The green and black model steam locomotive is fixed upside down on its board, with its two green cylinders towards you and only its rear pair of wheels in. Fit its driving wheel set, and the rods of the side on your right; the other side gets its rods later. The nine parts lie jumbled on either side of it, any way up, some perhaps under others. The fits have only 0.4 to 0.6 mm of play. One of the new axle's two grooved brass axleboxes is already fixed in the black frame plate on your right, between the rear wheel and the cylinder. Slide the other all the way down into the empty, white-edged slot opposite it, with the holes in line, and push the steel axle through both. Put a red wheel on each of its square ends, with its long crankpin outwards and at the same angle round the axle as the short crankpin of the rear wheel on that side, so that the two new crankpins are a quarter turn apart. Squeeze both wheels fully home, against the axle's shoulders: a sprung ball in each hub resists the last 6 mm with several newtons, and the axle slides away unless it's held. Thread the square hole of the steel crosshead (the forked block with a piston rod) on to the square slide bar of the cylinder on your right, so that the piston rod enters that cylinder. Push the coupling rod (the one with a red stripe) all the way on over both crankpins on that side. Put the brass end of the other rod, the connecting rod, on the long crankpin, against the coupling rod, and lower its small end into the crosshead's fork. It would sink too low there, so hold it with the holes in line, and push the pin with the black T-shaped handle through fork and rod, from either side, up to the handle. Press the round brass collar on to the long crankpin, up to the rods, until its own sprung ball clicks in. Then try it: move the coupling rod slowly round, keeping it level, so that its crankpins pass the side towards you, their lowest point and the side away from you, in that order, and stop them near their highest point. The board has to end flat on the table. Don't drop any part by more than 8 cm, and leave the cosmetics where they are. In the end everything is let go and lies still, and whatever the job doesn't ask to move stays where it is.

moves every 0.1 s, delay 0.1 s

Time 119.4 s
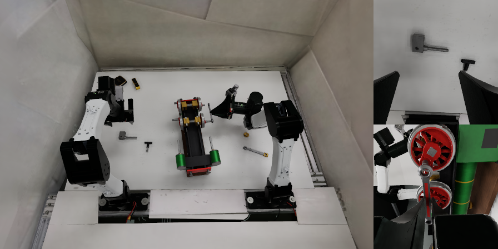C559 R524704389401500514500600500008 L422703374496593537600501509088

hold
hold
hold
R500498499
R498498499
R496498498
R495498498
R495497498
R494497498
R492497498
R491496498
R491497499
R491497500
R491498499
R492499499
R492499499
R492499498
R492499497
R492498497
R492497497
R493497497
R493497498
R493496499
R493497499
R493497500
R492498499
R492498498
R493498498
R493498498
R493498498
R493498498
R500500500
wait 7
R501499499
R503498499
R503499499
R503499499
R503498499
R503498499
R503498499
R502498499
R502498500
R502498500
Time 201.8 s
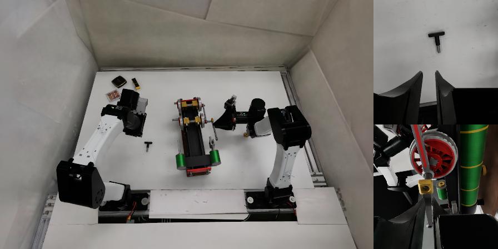C559 R525702371400502500502599485011 L444703359507592537598500480019

R502503503
R502502503
R501503502
R499503501
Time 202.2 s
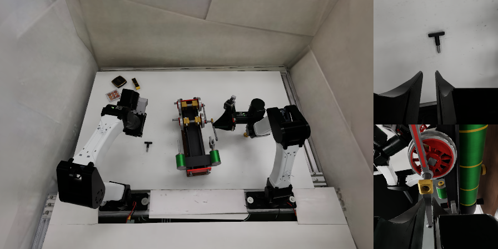C559 R525703371400501499502599485011 L444703359507592537598500480019

R498503500
R497502500
R497501501
R497501500
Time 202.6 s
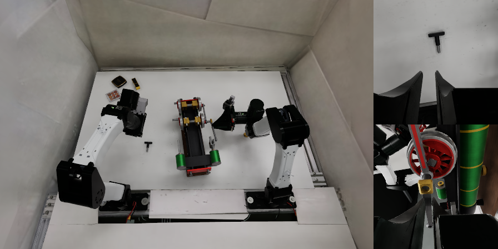C559 R524703370400501498502599485011 L444703359507592537598500480019

R497500501
R498500502
R498501502
R497501502
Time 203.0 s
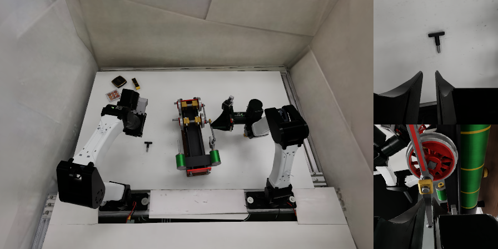C559 R522703370400501499502599485011 L444703359507592537598500480019

R498501502
R498501502
R499501502
R498501502
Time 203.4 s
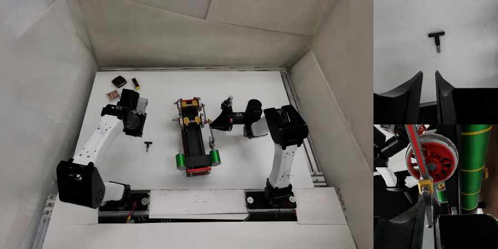C559 R521703370400502499502599485011 L444703359507592537598500480019

R500500500500500500490
R500500500
hold
hold
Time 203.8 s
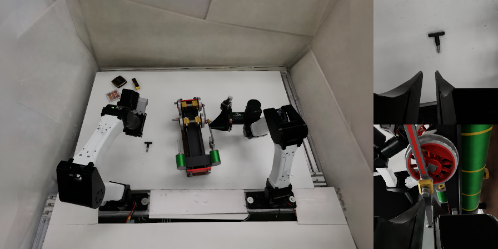C559 R521703370400502499502599484011 L444703359507592537598500480019

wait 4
R500500501501501500490
R498500502502501499490
R499500502
R499500502
hold
hold
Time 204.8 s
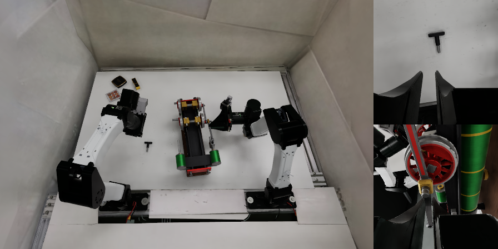C559 R521703370400502499502599485011 L444703359507592537598500480019

hold
hold
R500498501
R500497501
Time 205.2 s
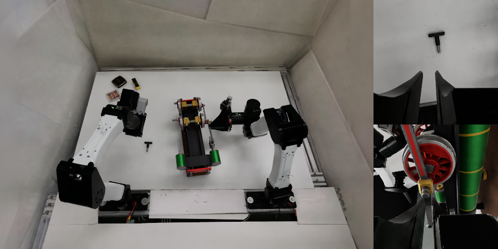C559 R521703370400502498503599485011 L444703359507592537598500480019

R500498501
R500498501
hold
hold
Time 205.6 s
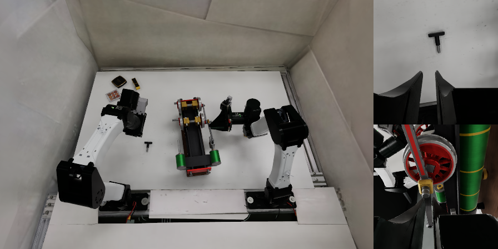C559 R521703370400503499503599485011 L444703359507592537598500480019

R501500501505500501490
R502501500508499502490
R502502500512499502490
R502503500515499502490
R502505500516499502490
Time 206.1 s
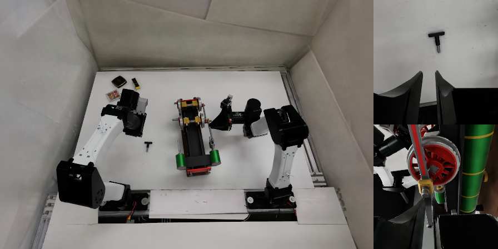C559 R520702370400502499502600492011 L444703359507592537598500480019

R502506500517499502490
R502507499517499502490
R502507499518499502490
R502506499514499502490
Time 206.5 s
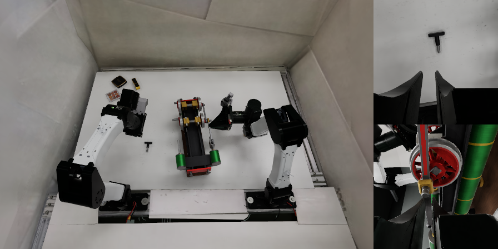C559 R520703371400501500501600503011 L444703359507592537598500480019

R502506499510499502490
R502506499506499501490
R502505499505499501490
R502505499503499501490
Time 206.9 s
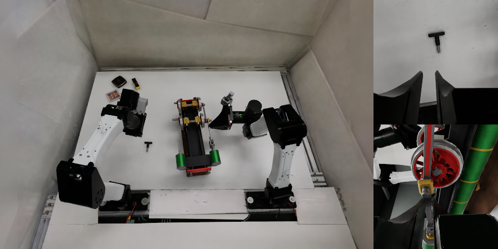C559 R520703371400500500499599510011 L444703359507592537598500480019

R502505499503499501490
R502505499
R502504499
R502503499
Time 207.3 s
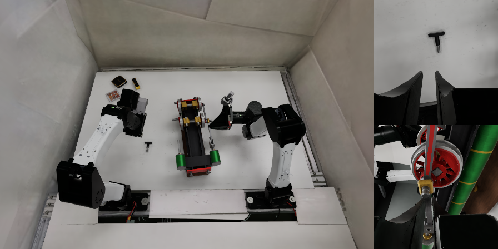C559 R520703371400498499498599515011 L444703359507592537598500480019

R501502499497499499490
R501502498497499499490
R501502499497499499490
R501502499
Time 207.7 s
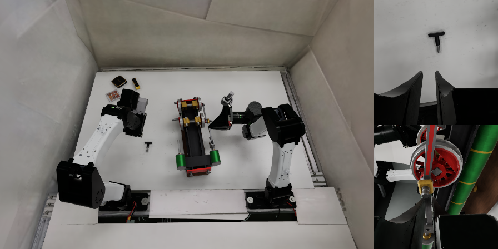C559 R520704370400498499498599515011 L444703359507592537598500480019

R501502499
hold
hold
hold
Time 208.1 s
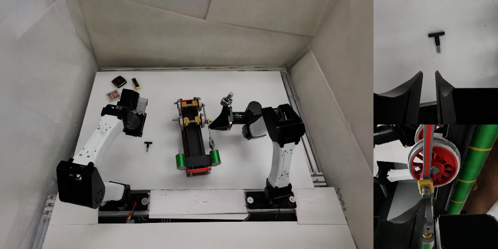C559 R521704370400499498499599513011 L444703359507592537598500480019

hold
hold
hold
hold
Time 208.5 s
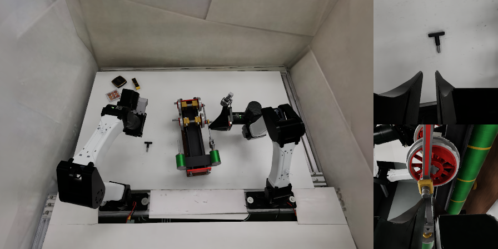C559 R521704370400499498499599512011 L444703359507592537598500480019

R500499500501500500514 L505518498512496500500
R500498500501500500514 L510537497523492500500
R500498501501500500513 L512551493533488496500
R500498502 L513545501542484492500
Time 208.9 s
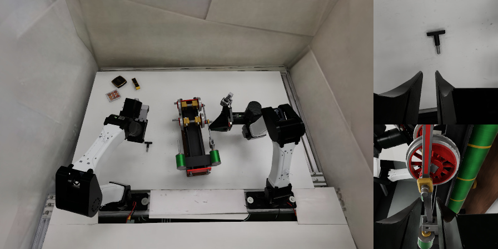C559 R521705369400499497499599513023 L445713353505590543598503481019

R509496513 L509520518537485491500
R519494523502503501500 L508498528528488491500
R523490539503508500500 L507481533519491493500
R523489547502513500500 L504484525513493495500
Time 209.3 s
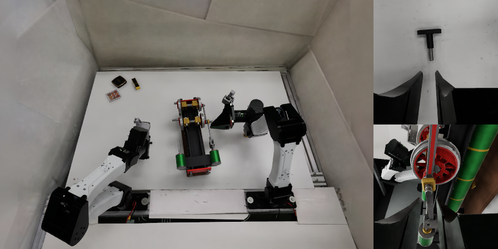C559 R525702375400499499499598518023 L448724352505575566599503490019

R518492557502522496500 L501491514507495497500
R516493565503530492500 L500493510505496498500
R520497564504534485500 L500495507503497498500
R525500558505534478500 L500497504
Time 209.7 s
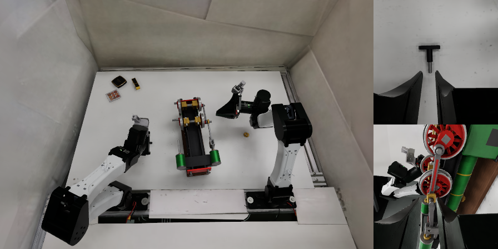C559 R530700389401502516505598520023 L448722354504571570600502493019

R531510544503532469500 L500499502
R536521532500530462500
R539531514497525453500
R543536500495521446500
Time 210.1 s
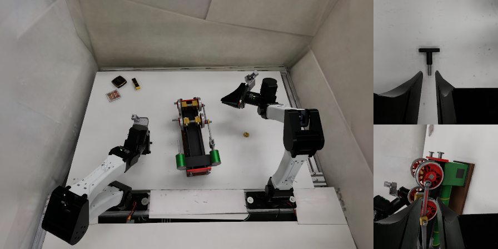C559 R539698403417527548540589520023 L448722355503570571600501495019

R546537481492515440500
R549535465490510437500
R551527445486501436500
R555519432484494435500
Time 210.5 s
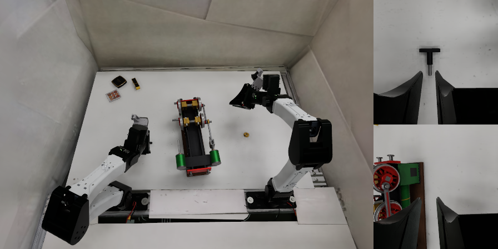C559 R551704397449566555582556509023 L448722355503570571600501495019

R559508429483490440500
R559500429483487446500
R545500448486490462500
R530501468490494475500
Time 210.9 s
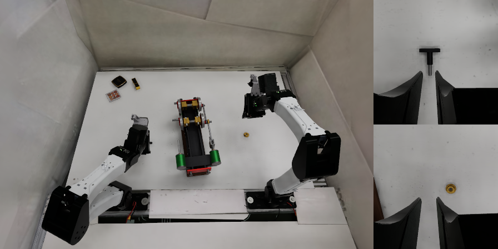C559 R565703379483589541598512515023 L448722355503570571600501495019

R516503485494497486500
R507502494498499492500
R502500499500499495500
R500499501500499496500
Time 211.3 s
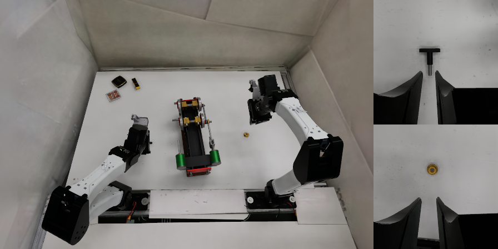C559 R569704375491593536598503518023 L448722355503570571600501495019

hold
hold
hold
R500502501
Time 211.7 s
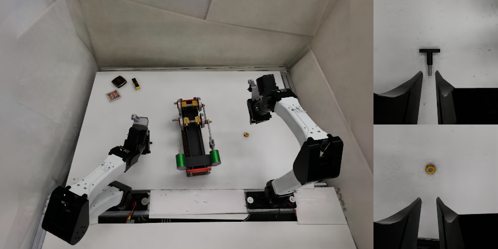C559 R569703375493593537598500519023 L448721355503570571600501495019

R499502500
R499502500
R499502500
R499502500
R499502500
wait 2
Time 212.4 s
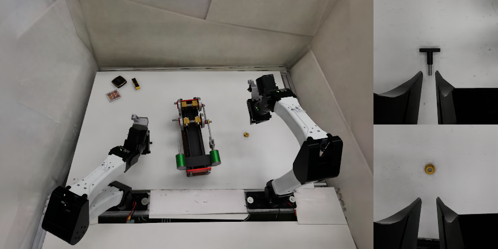C559 R569704375493593536598500519023 L448722355503570571600501495019

L500513500501500500500
L500526499502500500500
L500531499
L499532497
L501521501504500500500
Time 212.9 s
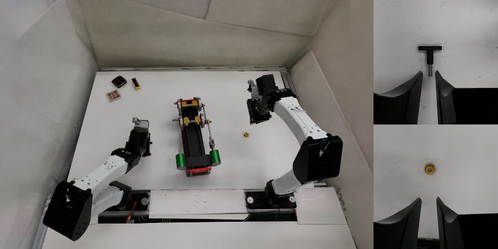C559 R569704375493593536598500519023 L447728354502572570600501495019

L502514504505500499500
L502509503505500499500
L500507502504499500500
L500504500503500500500
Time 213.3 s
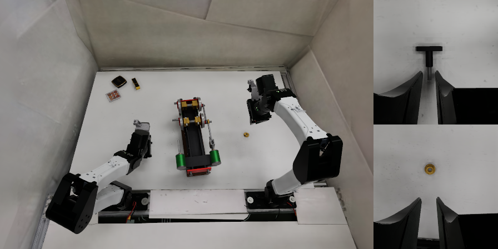C559 R569704375493593536598500519023 L448732355503570571600501495019

L499505499
L498506497
L498506496
L498506496
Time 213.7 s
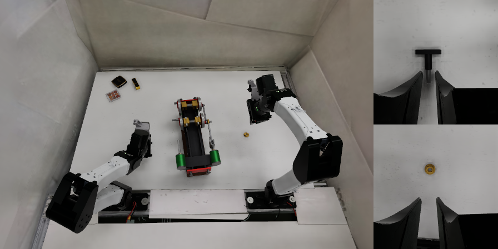C559 R569704375493593536598500519023 L448732356503569572600500495019

L498504498
hold
hold
hold
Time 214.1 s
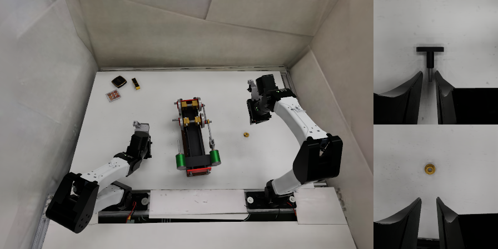C559 R569704375493593536598500519023 L447733355502569573600501496019

hold
L500501498
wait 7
L499501499500500500481
L499501499500500500481
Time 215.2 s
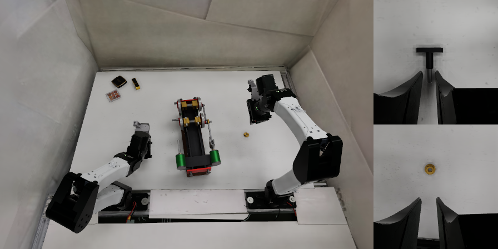C559 R569704375493593536598500518023 L448733355503568573600501496015

L500501499500500500488
L500500499500500500494
L500500499500500500494
L500500499500500500494
hold
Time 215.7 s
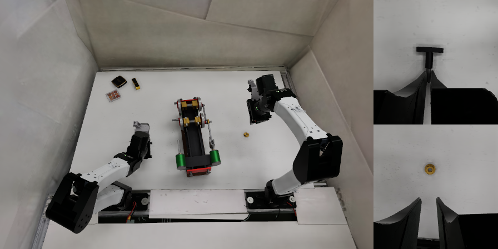C559 R569704375493593536598500518023 L448733355503568573600501496006

hold
hold
hold
R482493503504493507517 L500486500
R463487506508485515517 L500472500
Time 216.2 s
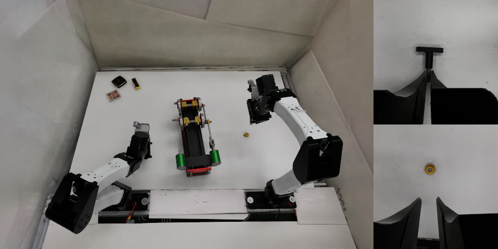C559 R569704375493593537598500519028 L447733355503568573600501495006

R441475506513475523513 L508456502503509503494
R428464504517467528500 L517443508507517505494
R423453497520462531500 L528438506512530509494
R421447491522459532500 L534439501514540514494
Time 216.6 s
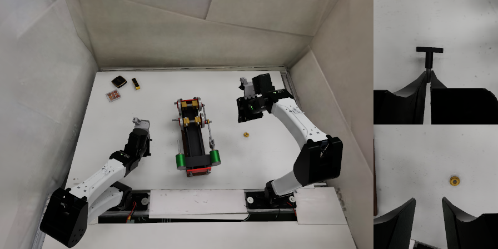C559 R551698377463584540589519541040 L450719355508564577599505486006

R425443482523457532500 L538438497519546517494
R428441475523456532500 L540434496524548518494
R435440468523456530500 L543435498528548519494
R441439463524457529500 L546435501531547518494
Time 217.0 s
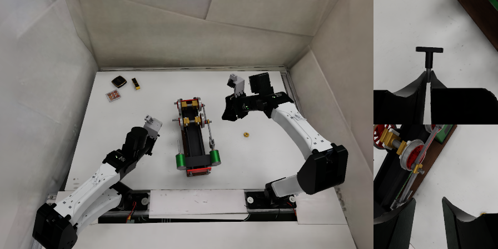C559 R531683372427561533559531574040 L460704353532552579582526449006

R447453468520465524500 L552439508535546518494
R452466475517473519500 L556440513538545516494
R468480485512482513500 L563440520543544514494
R483487492508490508500 L569439525546544511494
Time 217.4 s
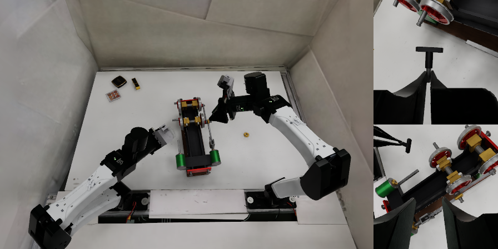C559 R517674364411543518532529590040 L470695353553543573553551432006

R494491498505495505500 L573437524551542509494
R498494499503497503500 L574434521554541505494
R499496498502497502500 L569432514555537502494
R499497497502497502500 L562431508555534499494
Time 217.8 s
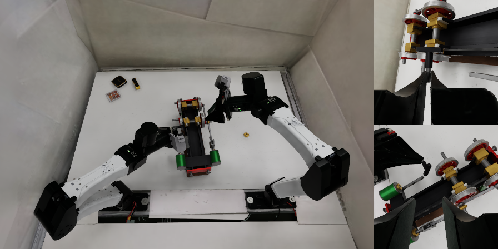C559 R515672363409538516527526593040 L489691360575531559512581442006

R499497498502498502500 L544439504542524496494
R500498499 L529449501530516494494
L517458499520510493494
L512465499514507494494
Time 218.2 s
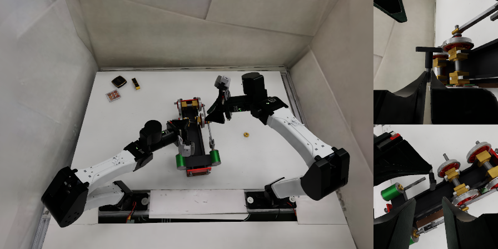C559 R514672363408537514525526593040 L497684362584518552503593464006

R502498500 L510472499510506495494
L509476499508505495494
L508478500506504495494
L505482501505502496494
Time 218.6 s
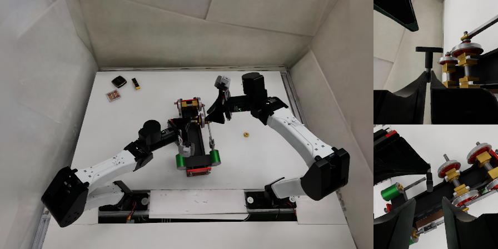C559 R514671363408536514524525594040 L499680362586512549503595470006

L503488502503501498494
L500496501
L499501501
L499504501
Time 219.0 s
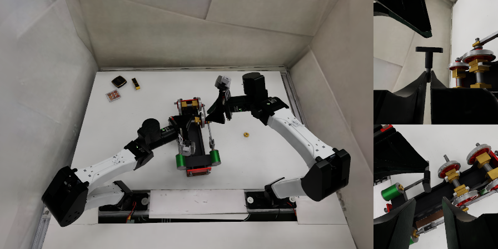C559 R514671363408536514524525594040 L500675362588507548506597475006

L499504501
L499504501
L499503501
L498503501
L499503501
L499503501
L499503501
L499503501
L499502501
hold
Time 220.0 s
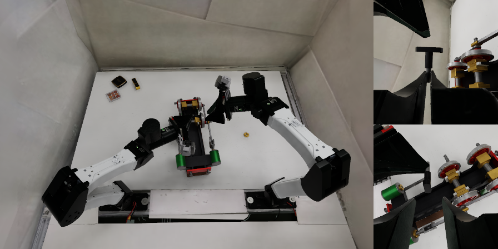C559 R514671363408536514524525594040 L500676362588508548505596474006

hold
hold
hold
R494504501500500500486
R489506501500500501486
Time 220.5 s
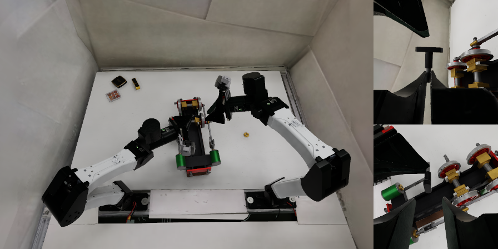C559 R514671363408536514524525594039 L500676362588509548505596474006

R486507502500501501490
R484505504
R486502505
R487502507
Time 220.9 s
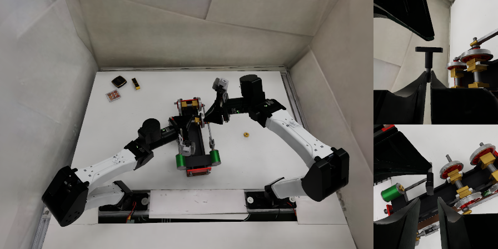C559 R512672362407535513523524594027 L500676362587509548505596474006

R487505508
R487507508500502501500
R486507507
R489505507
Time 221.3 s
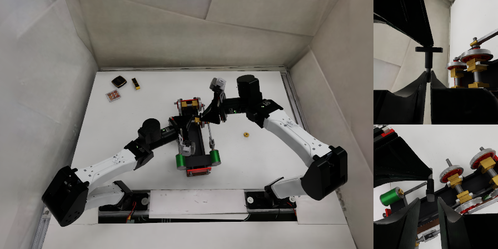C559 R510673362407535514523524594027 L500676362587509548505596474006

R491503507
R493502506
R494502506
R494503505
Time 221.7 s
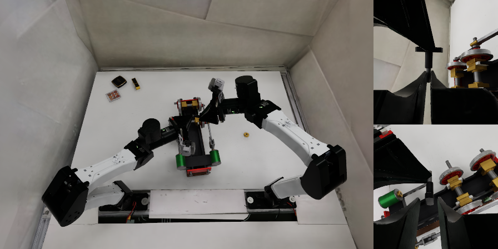C559 R508673363407534514523523594027 L500676362587509548505596474006

R495503505
R495503504
R497501503
R499499501
